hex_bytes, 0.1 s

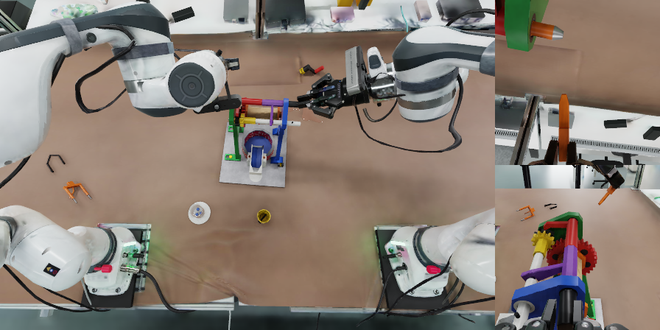R 142 608 402, -87 48 9, 8 -3 100, 16. L -101 561 499, -1 70 72, -99 9 -10, 8. Camera 930, -3 94 33, 100 3 0

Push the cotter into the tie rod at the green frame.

800800800800800800FF38187C87DD81C7F3841FFF
